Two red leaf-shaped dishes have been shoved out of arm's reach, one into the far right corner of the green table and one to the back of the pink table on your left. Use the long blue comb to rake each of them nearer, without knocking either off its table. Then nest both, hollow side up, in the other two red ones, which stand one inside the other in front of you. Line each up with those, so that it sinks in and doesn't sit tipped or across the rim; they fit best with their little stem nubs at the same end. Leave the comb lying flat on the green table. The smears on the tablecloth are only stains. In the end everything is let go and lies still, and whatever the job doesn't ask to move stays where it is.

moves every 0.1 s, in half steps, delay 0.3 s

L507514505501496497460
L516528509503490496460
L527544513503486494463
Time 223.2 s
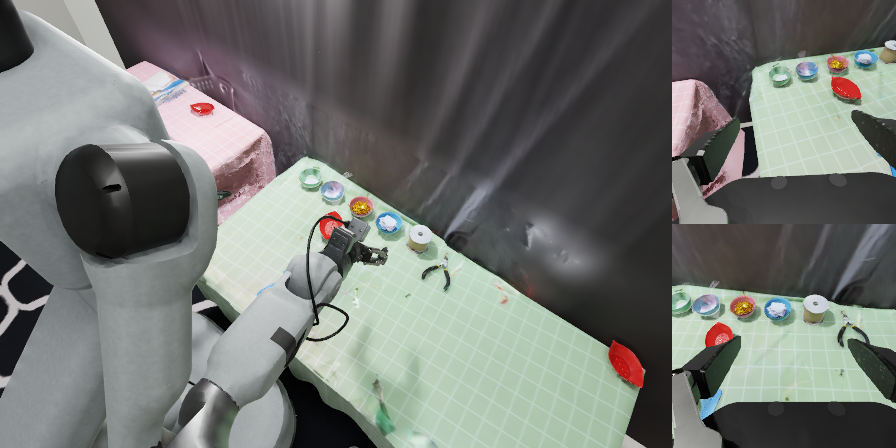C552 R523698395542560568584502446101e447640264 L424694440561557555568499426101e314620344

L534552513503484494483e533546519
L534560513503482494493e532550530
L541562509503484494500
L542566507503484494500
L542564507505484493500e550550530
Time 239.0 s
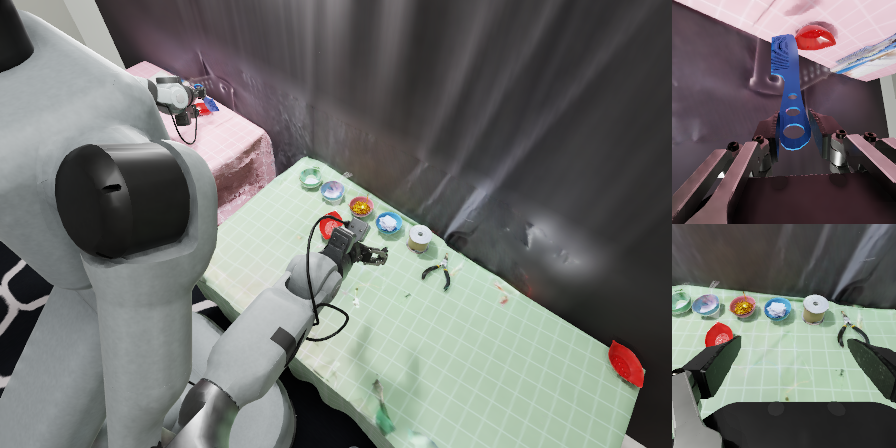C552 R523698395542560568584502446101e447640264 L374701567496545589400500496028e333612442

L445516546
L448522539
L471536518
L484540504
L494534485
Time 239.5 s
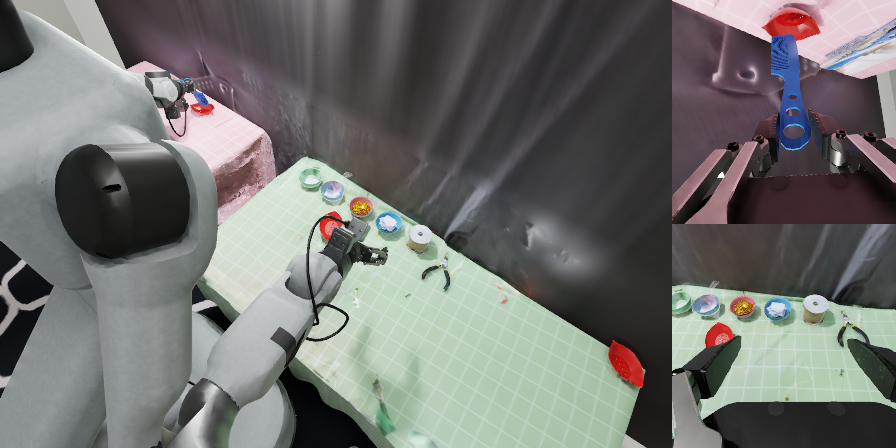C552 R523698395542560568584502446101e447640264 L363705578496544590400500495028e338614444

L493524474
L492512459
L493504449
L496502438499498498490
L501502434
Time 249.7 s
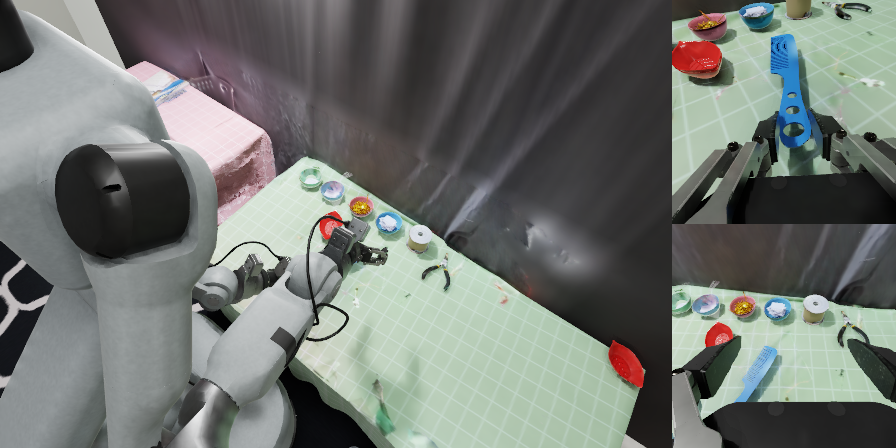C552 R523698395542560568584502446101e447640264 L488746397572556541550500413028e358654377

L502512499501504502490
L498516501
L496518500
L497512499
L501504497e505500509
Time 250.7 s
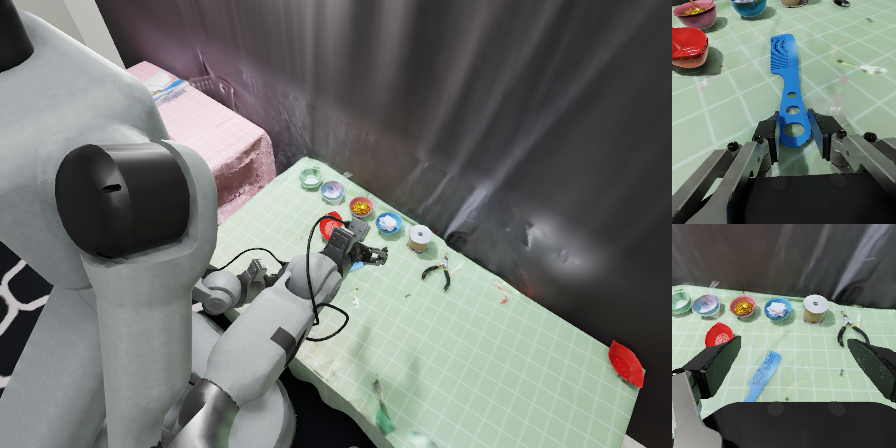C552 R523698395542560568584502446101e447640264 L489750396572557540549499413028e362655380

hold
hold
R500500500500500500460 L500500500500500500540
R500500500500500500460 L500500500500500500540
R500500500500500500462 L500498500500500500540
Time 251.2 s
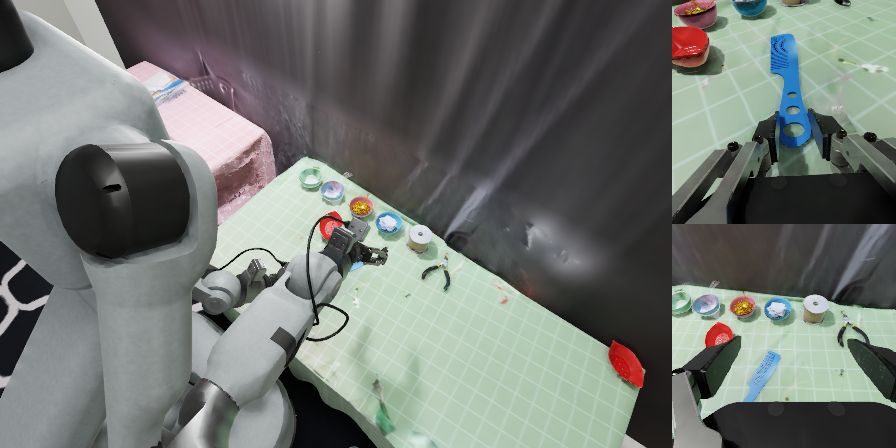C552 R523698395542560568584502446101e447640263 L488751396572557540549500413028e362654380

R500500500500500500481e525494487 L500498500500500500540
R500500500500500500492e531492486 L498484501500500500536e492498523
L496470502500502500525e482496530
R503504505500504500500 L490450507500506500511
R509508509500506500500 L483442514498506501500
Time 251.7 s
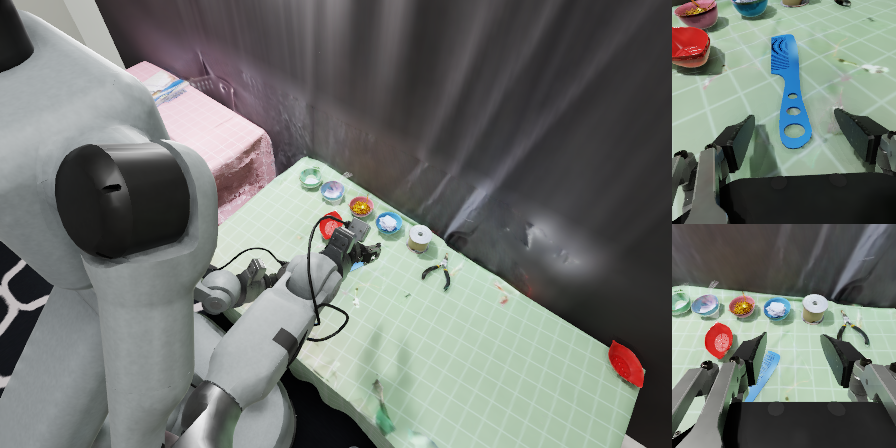C552 R523698395542560568584501446054e449640263 L488750396571558540550500413090e359654382

R511514512499508503500e520510512 L466448525498508501500
R514518513499510503500e524510514 L458454532498510501500
R513520516499512503500 L448470542497510504500
R513524516499514503500 L447476540497512504500
R515526519499514503500e518518529 L446484543497512504500
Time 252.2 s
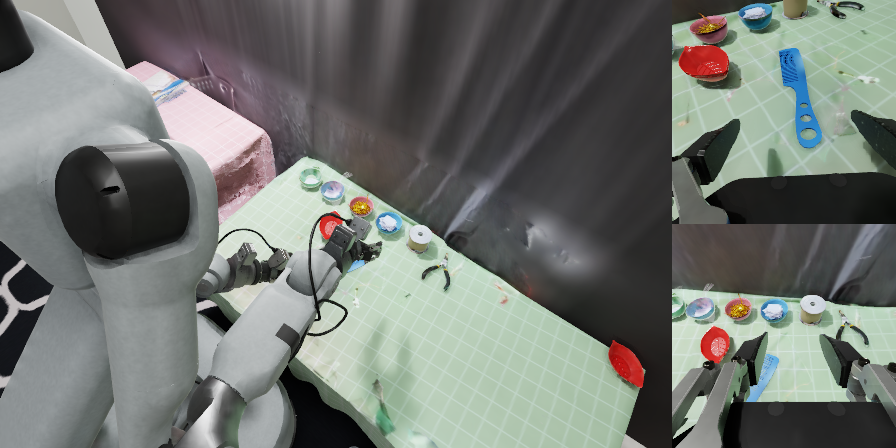C552 R526700397546560566581502442054e450642266 L481740401572559535543500410100e348650392

R517526518497516504500e526516527 L444490544498512505500
R518526520499516503500 L445494546500512504500
R516528521499516503500 L446496547500512504500
R514532517497516504500e523516533 L444500548500512504500
R515530519499516503500e532514530 L446500547500512504500
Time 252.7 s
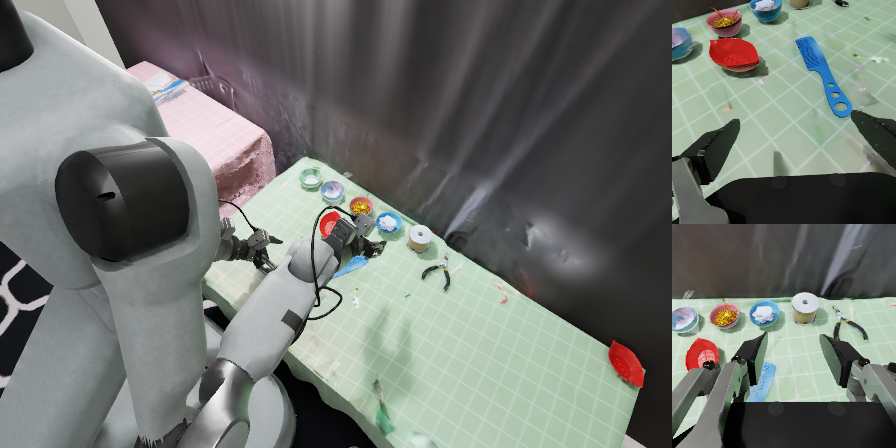C552 R530705402553561559573504431054e452646274 L466737410573564525533500406100e334641404

R515530519499514503500 L443502547498512505500
R511536517497516504500 L444502548498512505500
R512536514499518503500 L445502550500512504500e468464522
R510536515499518503500e533510532 L444502548500510504500e470466516
R508538511497516504500e546508527 L440504548501510506500
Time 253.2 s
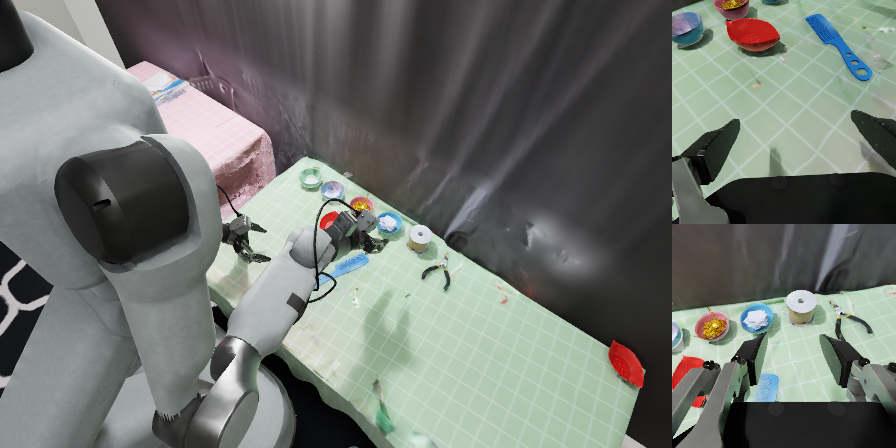C552 R533712407559563551562505422054e453651284 L451739420572568515522499402100e325631414

R506536515496514502500 L439506547501510506500
R499538512498516501500 L442502549501508506500
R496540509498516501500e526506531 L442502547499508507500
R495542503496514502500e537504523 L442500547499510507500
R493540504496512500500 L441500550502508508500
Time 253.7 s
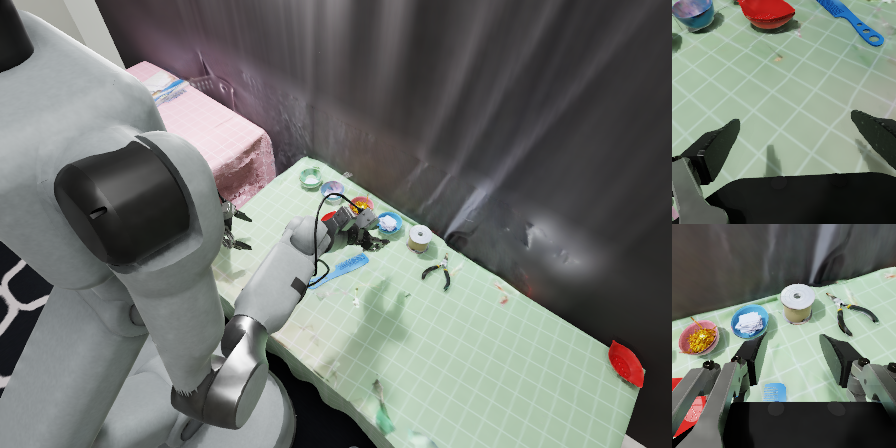C552 R534719413565563543550507414054e455654295 L437740430570571508512499401100e319622420

R486540499498512501500 L441500550502508508500
R479540495498510501500e525500512 L442500547501508506500
R479538486496508500500e538500502 L441498550502506508500
R477532487495504498500 L440498548502506508500
R473530483 L442496547502506508500e487476505
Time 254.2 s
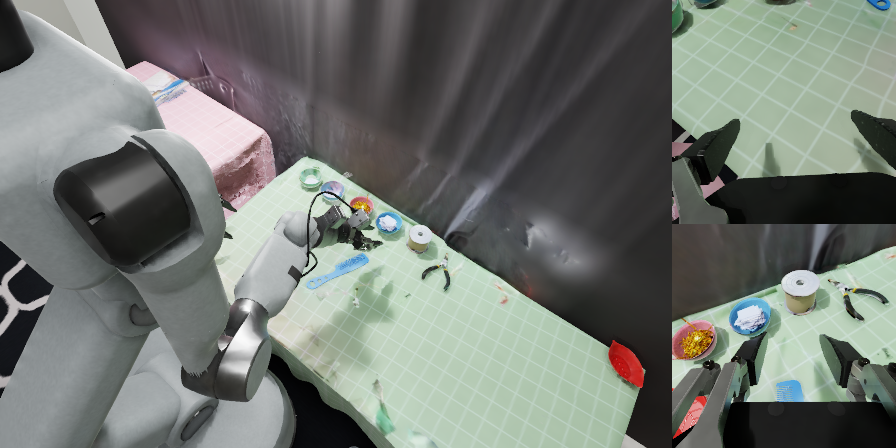C552 R531727416568564536540509409054e457655302 L422740440565576502504499400100e315613425

R472532478496504500500e520498496 L440496548502506508500e488478502
R472530474496506500500e530498493 L439496547500506509500
R473526476 L436498546500504509500
R473524476 L440496548502504508500
R472526470 L440494548502504508500
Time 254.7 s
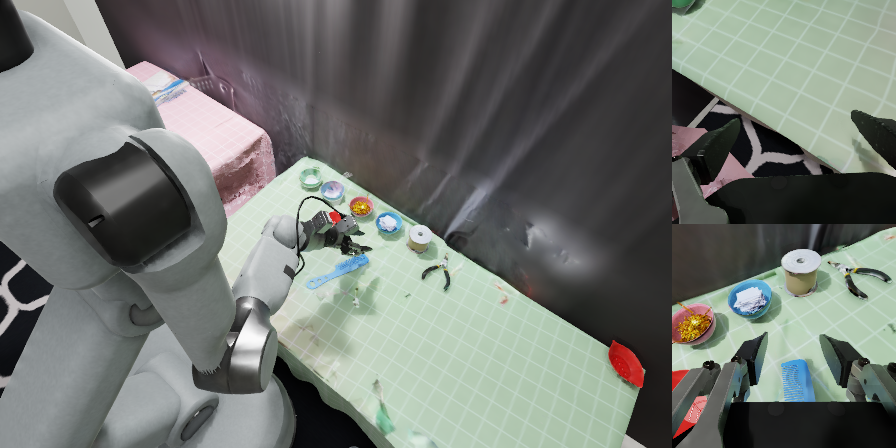C552 R523732415570563533538507408054e460655303 L407740450560580498498499400100e313607427

R469526467e525496487 L440494548503504510500
R469524467496500500500e534496486 L440494548503502510500
R475520470494498497500 L441494546503504510500
R474520469 L439494547501504511500
R469522464 L440494548501502511500
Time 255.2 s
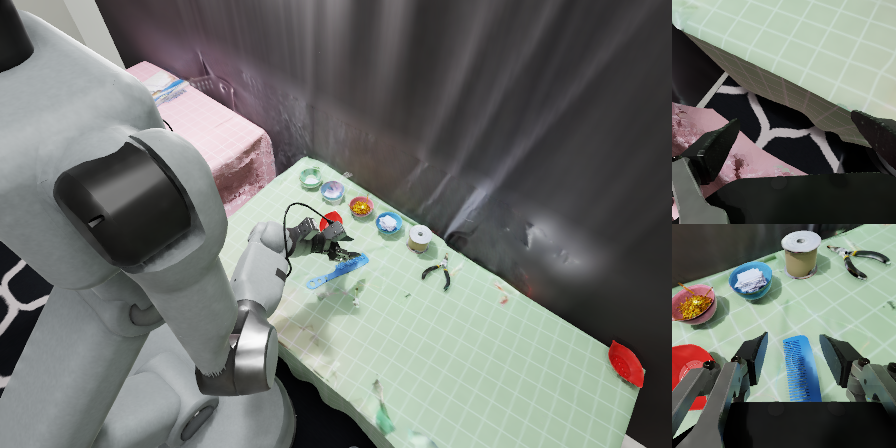C552 R515735413570563534538507408054e461655302 L392739461553585497495500400100e311601430

R468522463496500500500e521496484 L440494548502502508500
R470522462e528496485 L439494547502502508500
R475518466495498498500 L435496549503502510500
R473518467495498498500 L437494548503502510500
R472520461495498498500 L439494547503502510500
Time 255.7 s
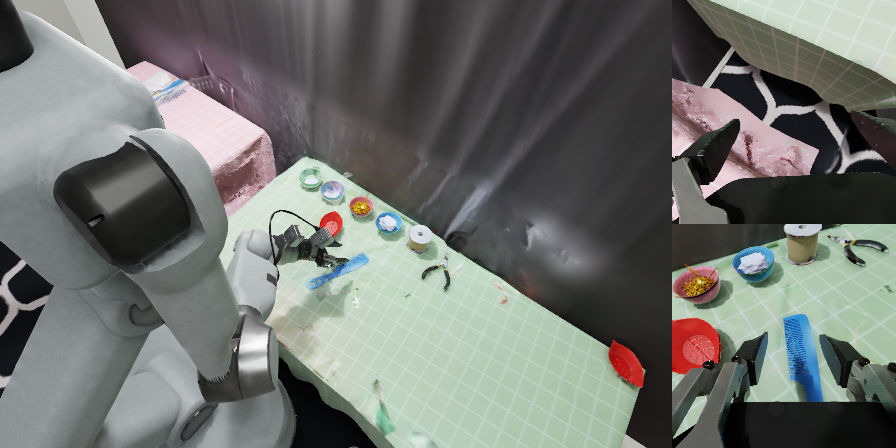C552 R507738409570562534539506408054e462655300 L377738471546589496492499400100e311597431

R471520459494500501500 L439494547503502510500
R471518459494500501500e517496486 L439494547501502511500e498504496
R473516462495498498500e523496488 L437494548501500511500e500506496
R474514464495496498500 L440494548503498510500
R475516461 L439496542503500510500
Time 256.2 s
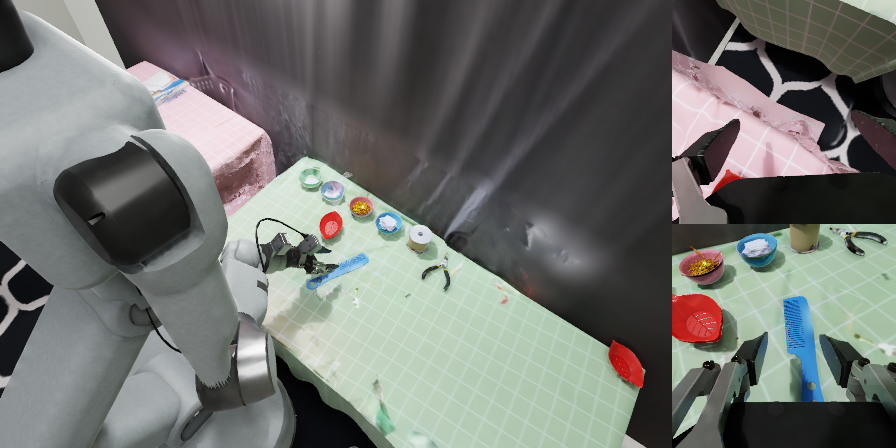C552 R499740405570562535542505409054e462654297 L361736481537593495489499401100e311596432

R473516458495500498500 L441494543503502510500
R472516461495498498500 L441496543501502511500
R472518461e511496487 L445496541500500509500
R487516464e519496492 L464498526
R492514468495500498500 L468500522503500505500
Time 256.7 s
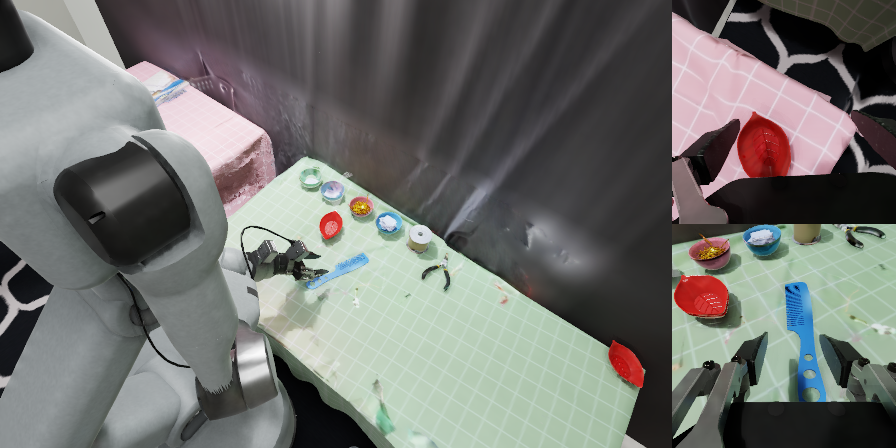C552 R491741402569561538546503411054e463654295 L345735491529596496489500401100e312597433

R497512470 L469502519501502506500
R494514467496500500500 L469500519
R495514469 L476498518500500504500
R497512470 L478500514
R498510471 L485500510499500503500
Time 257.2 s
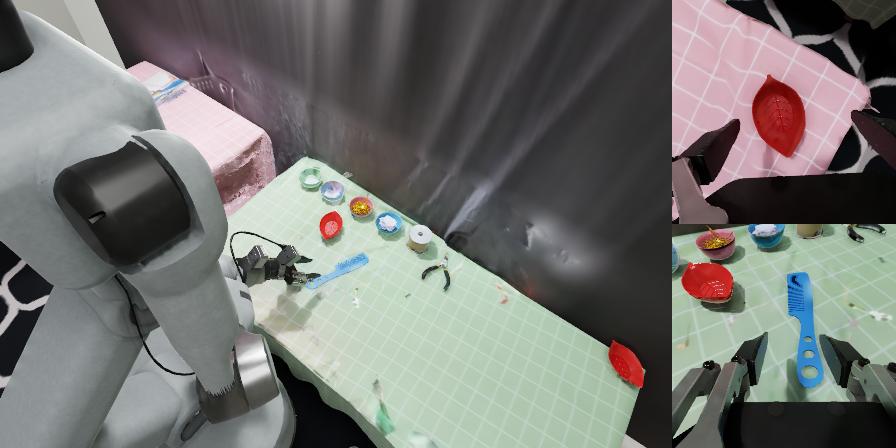C552 R487742399569561539547503412054e463653294 L337734497525597497489500401100e314599434

R498510471495502498500e516498496 L486502508
R499510473e519498497 L488502507501500502500
R503512476 L489502506
R505514472494502501500 L489502506500500504500
R505514472 L489502506
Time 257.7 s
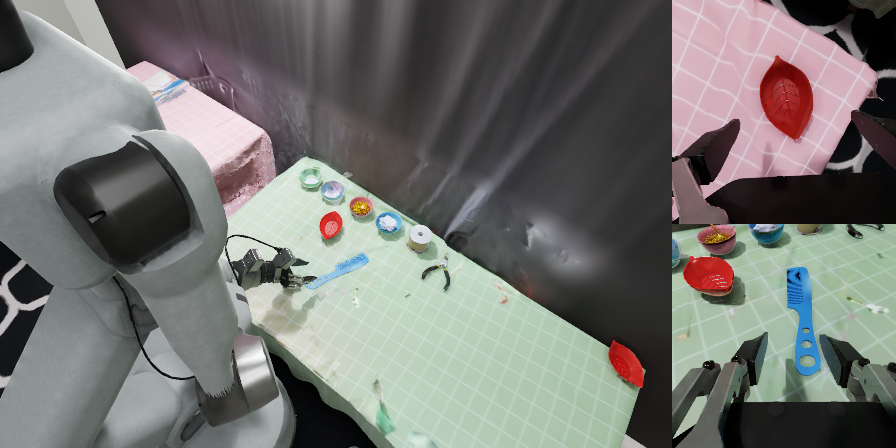C552 R484742398569561539548502412054e463653293 L332734501522597498489500401100e316600435

R506510474 L496502502
R505510475
R505510475 L501502497
R506512474 L501502497
R507512476 L501502497
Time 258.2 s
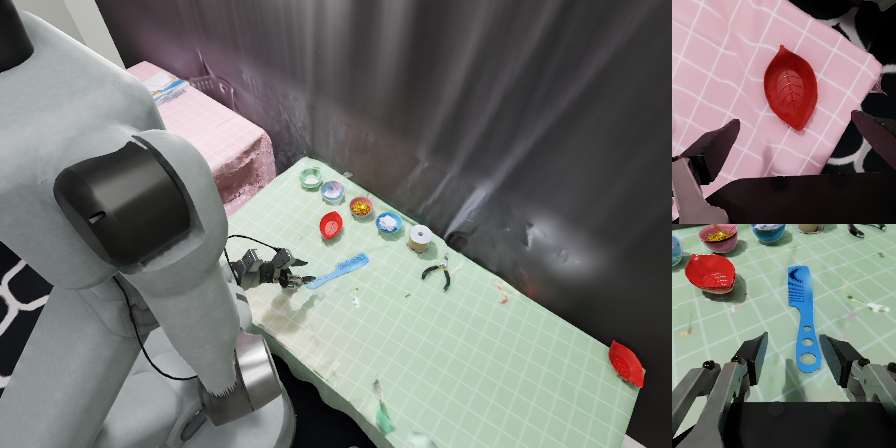C552 R484742397569561539548502412054e464653294 L330734502520598498490500401100e316601436

R505508484
R501504490
R503502494
R503502496
hold
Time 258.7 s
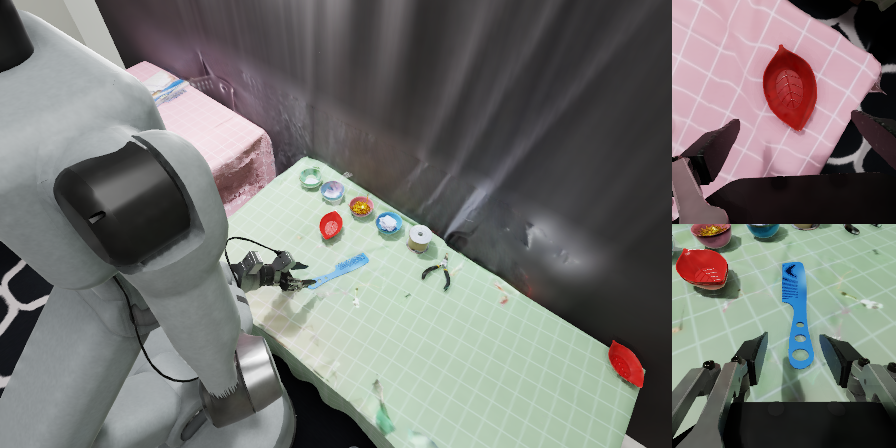C552 R485743395569562537547501412054e464653293 L330734502520598498489500401100e316601436

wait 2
L506504499
R502502499502498499500 L511506499
R503504501 L515506499
R504506498 L516506500
R504504500501500497500 L516506500
R504502503 L515506499
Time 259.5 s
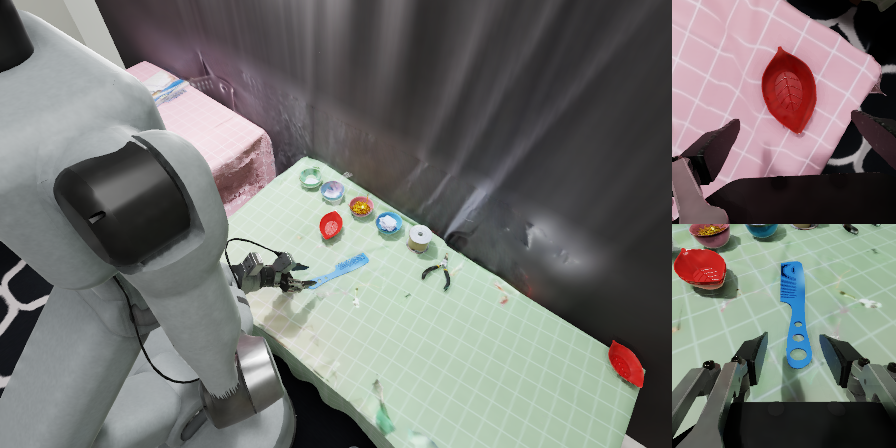C552 R485744394569562538548501412054e464653293 L332735501520598498489500401100e317601436

R504502503 L513508500500498500500
R504502503 L511510499
R504502503 L512512501
R504504503501500497500 L509510500
R504504503 L510510501
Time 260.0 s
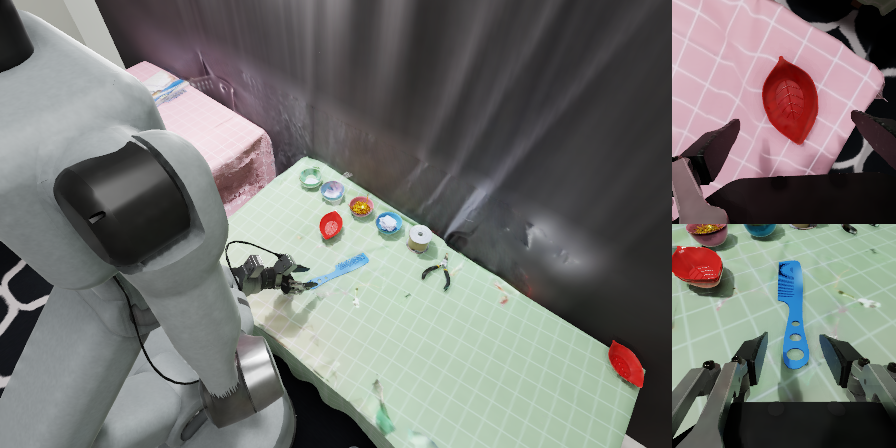C552 R486744394570561538548500412054e464653293 L335737501521598498490500401100e317602436

R502504504 L509510500
R504502503 L512512501502498499500
R502502504504500498500 L510512501
R504502503 L506510499
R501504502e508500507 L502510499
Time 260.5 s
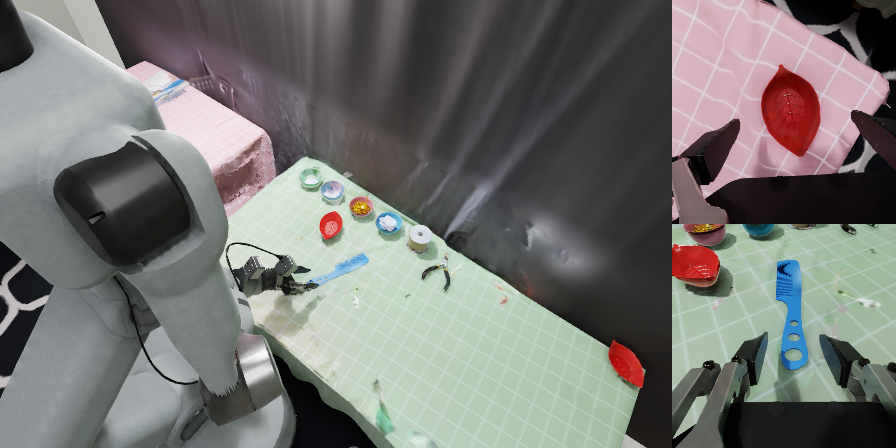C552 R486745394570560538547500412054e464653294 L338739501521598498490500401100e319605436

R502504504e508500507 L499512503
R504504503 L499514503
R504506500 L501516502
R504506503501500497500 L498514501
R504504503 L498514501
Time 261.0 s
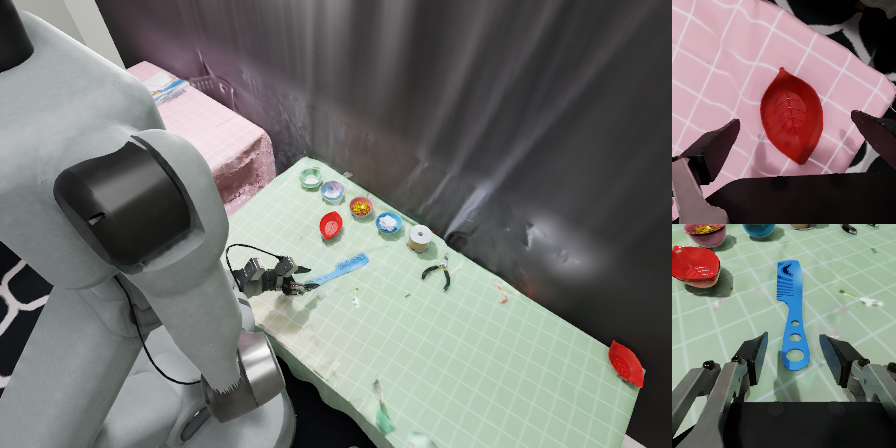C552 R487746394571559538547501412054e465653295 L339742501521598498490500400100e321607436

R502504504 L499514503
R504504503 L499514503
R502508504 L499514503
R502510504 L496514502
R503512501 L499514503
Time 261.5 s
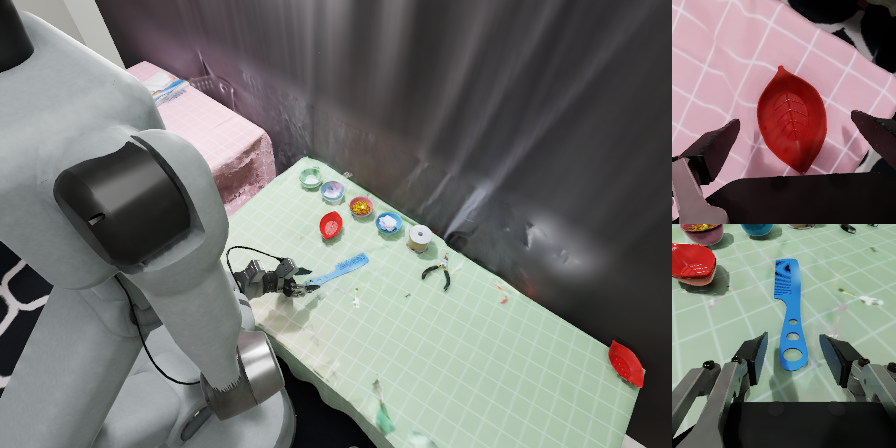C552 R487748394572558538547500412054e464654296 L339746500521598498490500400100e323610436

R504510503 L498508501
R501508502 L499502503
R502506504
R502506504
R504506503
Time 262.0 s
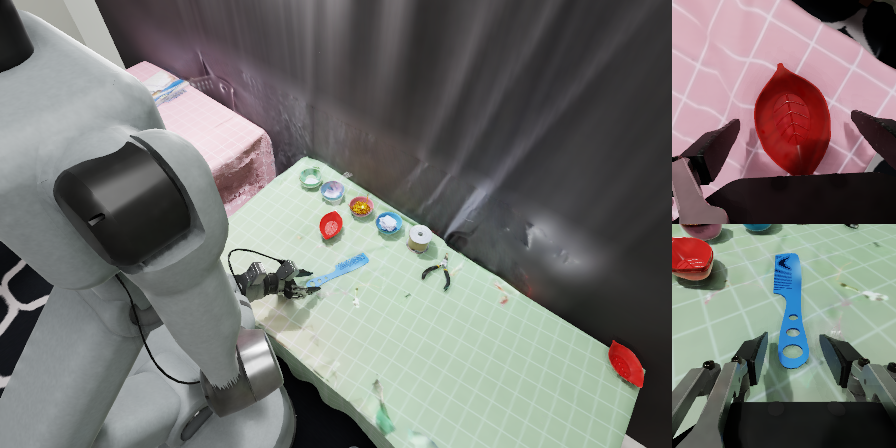C552 R487750394572558538547500412054e464654297 L339748501521598498490500400100e326613436

R501508502
R503508501
R504508503
R500500500
R500500500
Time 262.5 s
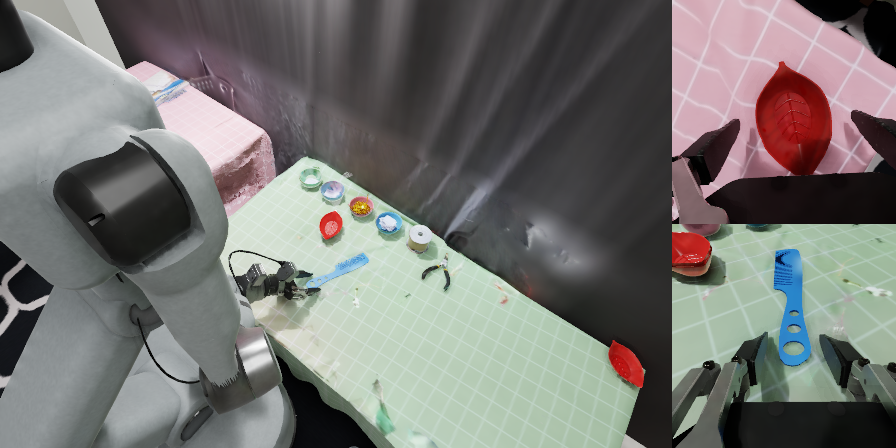C552 R487752394572558539547500412054e463654298 L339748501521598498491500400100e326613436

hold
hold
hold
R500500500500500500460 L500500500500500500460
R500500500500500500460 L500500500500500500460
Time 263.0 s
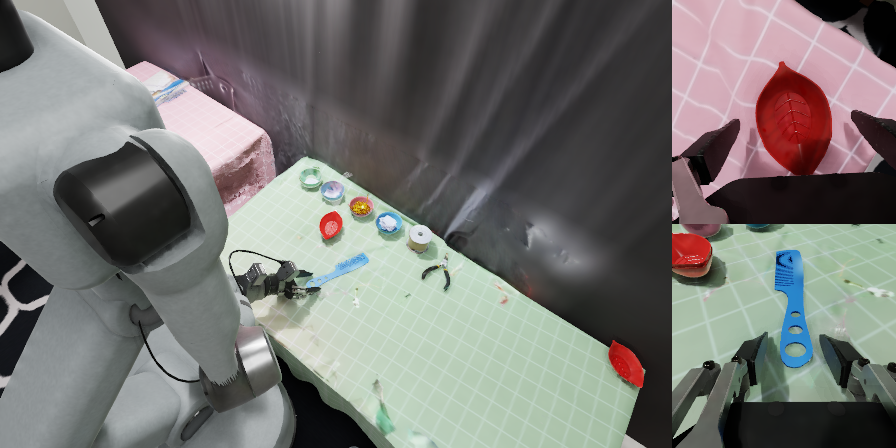C552 R488752394572558539547500412054e463654299 L339748501521598498491500400100e326613436

R500502500500500500460 L500500500500500500460
R502502499500500500472 L500500500500500500477
R502502499500500500472 L500500500500500500479
R502502499500500500472 L500500500500500500479
R501502497 L500500500500500500479
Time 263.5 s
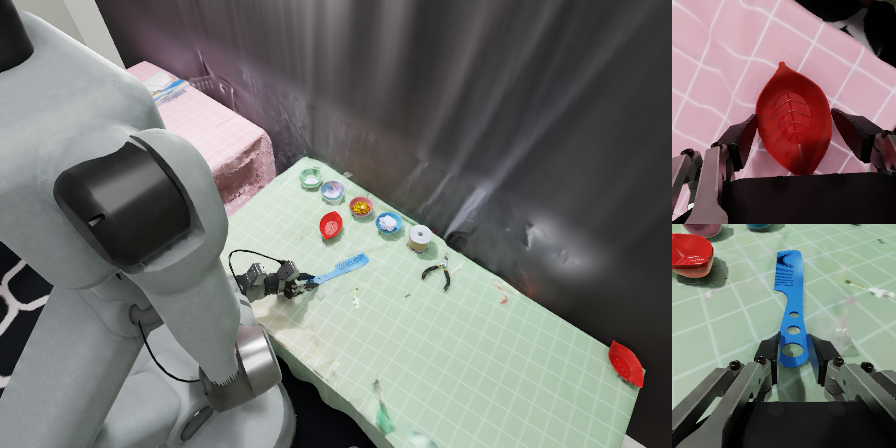C552 R487752395572558539547500412028e463654298 L339748501521598499491500400071e325612436

R501502497
R501502497
R501502497
R501500497
R504484498 L501484497
R505468497499498498490 L503470496
R511448499497494495490 L508452493500492500490
R515438499496492493490 L518446488500486500490
R527438495493488490490 L535450472499480498490
R533438494492486489490 L547458461499474498490
